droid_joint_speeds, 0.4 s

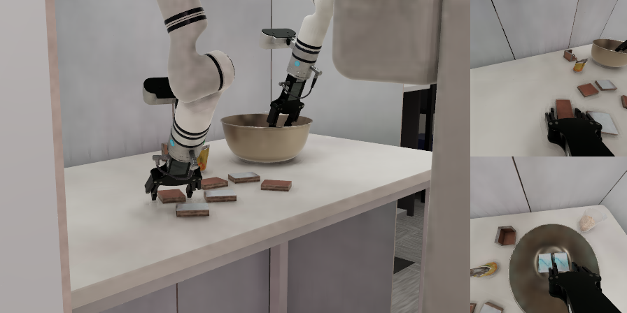R joints 51 80 -149 -74 51 49 66, 457 -258 82, 40 -4 -91, -11 -99 0, 46. L joints -57 -94 37 -85 36 57 22, 354 172 20, 62 -32 -71, -47 -88 -1, 61. Camera -524 913 326, 68 -70 -21, -72 -70 0

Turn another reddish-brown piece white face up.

[0.00, 0.00, 0.00, 0.00, 0.00, 0.00, 0.00, 0.28, 0.01, -0.01, 0.00, 0.04, 0.03, -0.02, -0.03, 0.23]
